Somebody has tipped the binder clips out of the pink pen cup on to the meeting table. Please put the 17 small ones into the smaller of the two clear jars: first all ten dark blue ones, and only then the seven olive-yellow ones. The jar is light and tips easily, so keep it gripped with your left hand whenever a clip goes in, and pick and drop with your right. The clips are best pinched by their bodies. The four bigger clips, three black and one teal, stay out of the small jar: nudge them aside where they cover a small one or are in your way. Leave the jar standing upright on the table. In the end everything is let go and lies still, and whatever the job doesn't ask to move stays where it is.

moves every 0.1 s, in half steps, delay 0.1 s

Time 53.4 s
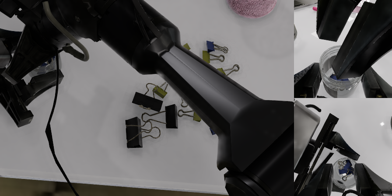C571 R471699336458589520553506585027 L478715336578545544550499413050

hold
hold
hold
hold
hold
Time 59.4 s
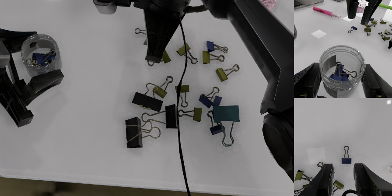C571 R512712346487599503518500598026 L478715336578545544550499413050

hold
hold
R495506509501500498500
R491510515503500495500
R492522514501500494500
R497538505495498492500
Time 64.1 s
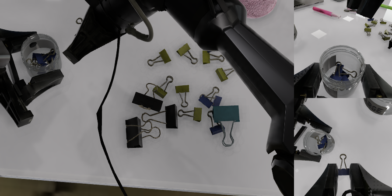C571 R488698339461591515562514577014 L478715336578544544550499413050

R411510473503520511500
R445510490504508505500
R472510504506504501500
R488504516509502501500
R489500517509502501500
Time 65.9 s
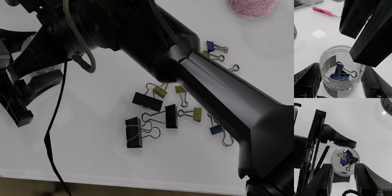C571 R477699333458589520571518568027 L478715336578544544550499413050

R658494466476532483500
R676512458466546475518
R681530454460556466518
R681540450459564460509
R686544446461566457500
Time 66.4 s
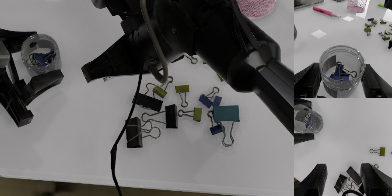C571 R504698328472595516586517549045 L478715336578544544550499413050

R672546446466558460500
R661548449473550464500
R612560459478530475500
R575570466484516483500
R541554476487506490500
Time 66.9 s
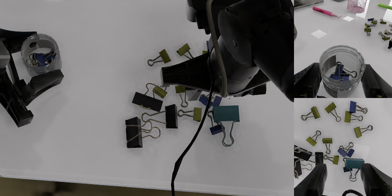C571 R536706322497600506599503512045 L478715336578544544550499413050

R526538481489504491500
R523526481486502492500
R524526480486502492500
R523526479486502492500
R523526479486502492500
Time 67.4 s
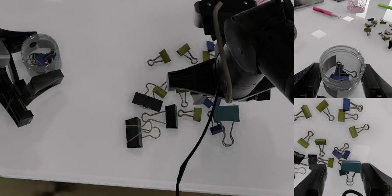C571 R537709322497600507599503510045 L478715336578544544550499413050

R519522481486502492500
R515516483490500494500
R510508487493500496500
R504502493
R502500497
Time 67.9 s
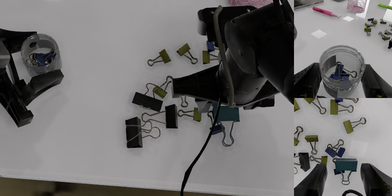C571 R539712320499600502600500509045 L478715336578544544550499413050

hold
hold
hold
R504516498
R508530495501502498500
R507534497
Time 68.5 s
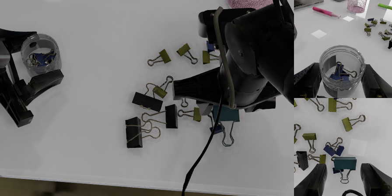C571 R540712319500600501600500509045 L478715336578544544550499413050

R502530504
R499518506
R497510508
R497504505
R497502505
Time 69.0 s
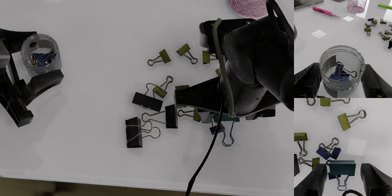C571 R541717318501600500600499509045 L478715336578544544550499413050

R497502505
R498502503
R498502503502500501495
R499502502500500500495
R499500502500500500490
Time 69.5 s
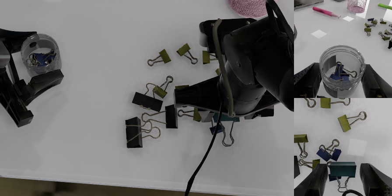C571 R541718318501600501600499509042 L478715336578544544550499413050

R499500502500500500490
R499498502500500500490
R499498502500500500490
R499498502500500500495
R499498502500500500495
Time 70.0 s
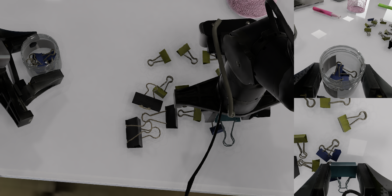C571 R541718318501600501600499509034 L478715336578544544550499413050

R499476502500500500495
R500452500500500500505
R501430498
R500414496
R501416494
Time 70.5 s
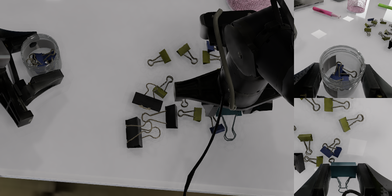C571 R541712319501600501600499509034 L478715336578544544550499413050

R501424491
R501450491
R501470491
R500484493
R499488494
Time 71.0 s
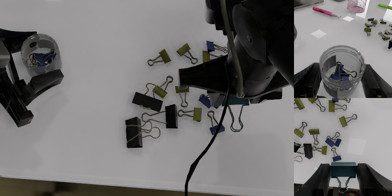C571 R541702319502600501600498508034 L478715336578544544550499413050

R498488496
R498490496
R498492496
R497494498
R497496498
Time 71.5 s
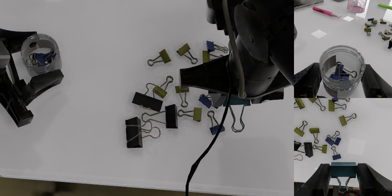C571 R541701318501600501600498508035 L478715336578544544550499413050

hold
hold
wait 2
R525512506
R549522512
R561544512
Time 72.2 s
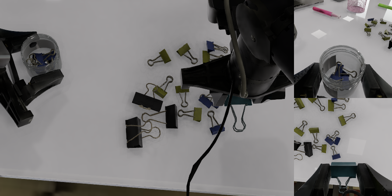C571 R543701318502600501600498508035 L478715336578544544550499413050

R560560513
R537570509
R518576504
R506570501
R504560500
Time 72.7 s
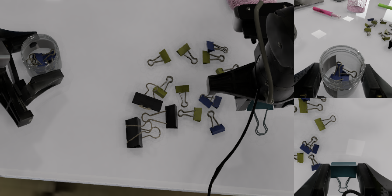C571 R551711320501600502600499509035 L478715336578544544550499413050

R504540500
R506528499
R506518499
R506516499
R507516497497500501514
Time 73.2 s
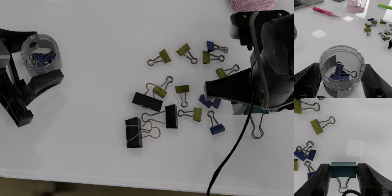C571 R551715320501600502600499509035 L478715336578544544550499413050

R507516497497500501512
R504514498497500501506
R501508498
R501504498
hold
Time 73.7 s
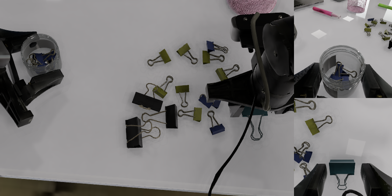C571 R551717320501600501600499509046 L478715336578544544550499413050

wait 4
R491472495501496498500
R480444490501492498500
R442438471503464499495
R406444454503438499495
R419482459503448499490
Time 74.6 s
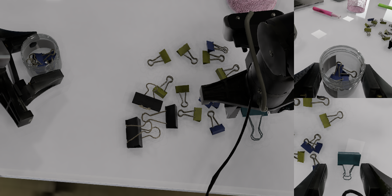C571 R549712318501600501599499513044 L478715336578544544550499413050

R449516476501470498490
R481518493501492498491
R494512499501498498495
R497504501
hold
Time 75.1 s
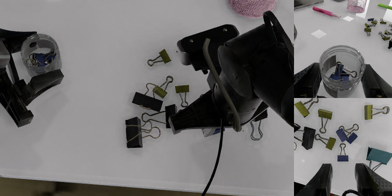C571 R537712313500600501593500536029 L478715336578544544550499413050

hold
R497520501501496498500
R498538503
R500542504
R501536503
R501520503
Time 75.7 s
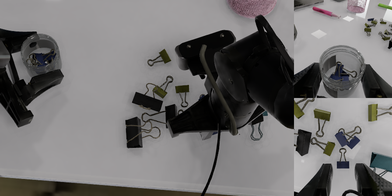C571 R537718313500600501593499536029 L478715336578544544550499413050

R501510503
hold
hold
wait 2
R500500500501496498495
R500500500501498498495
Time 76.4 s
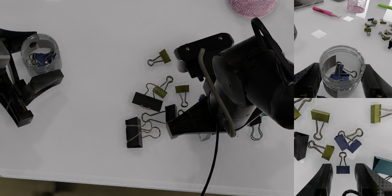C571 R537719313500600501593499536028 L478715336578544544550499413050

R502500501500498500490
R503500499500500500490
R503500499500500500490
R503500499500500500491
R503500499500500500495
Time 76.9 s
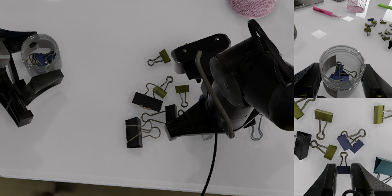C571 R536719313501600502593499538017 L478715336578544544550499413050

R503500499500500500495
R503474499500502500495
R503448499500502500505
R493420503
R481400507
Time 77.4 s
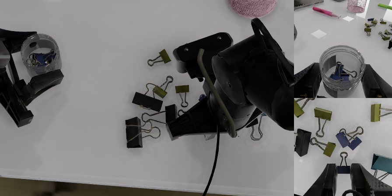C571 R537716313501600501593499538017 L478715336578544544550499413050

R471404513
R463416510
R472444504
R481466500
R489480498
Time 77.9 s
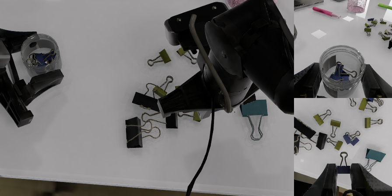C571 R533703315501600502593498538017 L478715336578544544550499413050

R491484499
R491484499
R491484499
R493486500
R496490500
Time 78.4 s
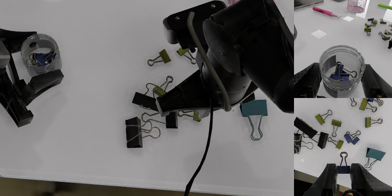C571 R533702315501600501593498537017 L478715336578544544550499413050

R497494501
hold
hold
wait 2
R465496511502508508500
R431490521505516515500
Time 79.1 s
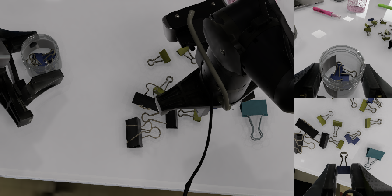C571 R532700316501600502593498537017 L478715336578544544550499413050

R392488534508532529500
R368492538507544537500
R354492546506554548500
R348488552506560555500
R347486554505558557500
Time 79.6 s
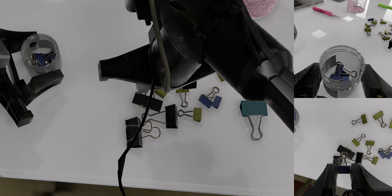C571 R511697322482598509598516513017 L478715336578544544550499413050

R349482555504556559500
R360488552503540544500
R372494550504526531500
R395500544505514519500
R413502538508510514500
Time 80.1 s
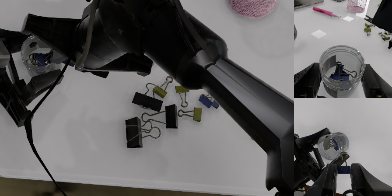C571 R485698330462591517590540484017 L478715336578544544550499413050

R445494527508506510500
R471486520508504510500
R488478516509502508500
R491476515509502508500
R491476515509502508514
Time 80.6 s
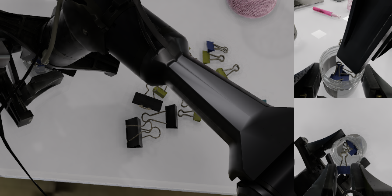C571 R477702332461591517589542482017 L478715336578544544550499413050

R491476515509502508514
R491476515509502508509
R493478512507500507500
R495482509507500504500
R497486505
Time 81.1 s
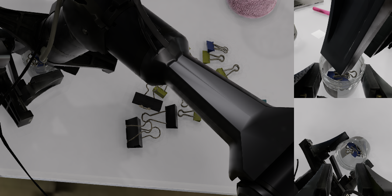C571 R476700333459589519588544482030 L478715336578544544550499413050

R498490503
R500496500
hold
hold
hold
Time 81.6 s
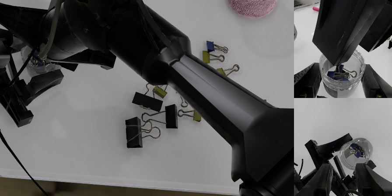C571 R475699334458588521587546483030 L478715336578544544550499413050

R501504498
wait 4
R535496493495506497500
R568490485490510494500
R612494478481522488500
R643504473474532484500
R659524467465548473500
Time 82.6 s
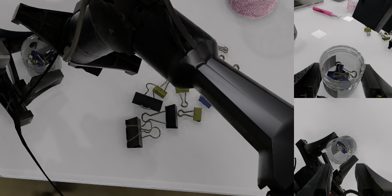C571 R483697332461590520588543479030 L478715336578544544550499413050

R664542463460558466500
R666552459457566459500
R668556456459568456500
R653560458466560460500
R637560460470548465500
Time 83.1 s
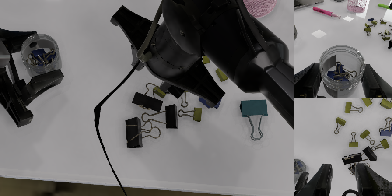C571 R519702325488599510576516437030 L478715336578544544550499413050

R596566470478530475500
R562572475483514482500
R535556482487506487500
R523540486489504491500
R519532484487504490500
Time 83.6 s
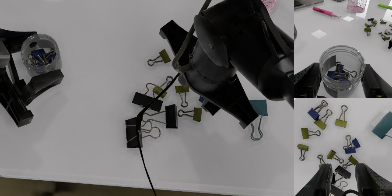C571 R532709322498600506566506425030 L478715336578544544550499413050

R520532482486504492500
R520530482485504491500
R520530482486502489500
R517524484487502490500
R513516487490502494500
